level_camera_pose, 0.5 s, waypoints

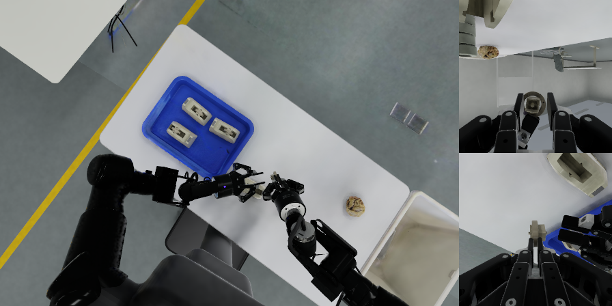R 158 826 -58, -9 87 49, -98 0 -19, 8. L 107 865 -57, 94 31 17, -17 0 98, 30. Camera 1003, 0 100 3, 100 0 0
R540707236491587549402500481008 L527716236594531517483500598030

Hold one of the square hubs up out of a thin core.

R540707236491587549402500481000 L530715236594530518481500598029
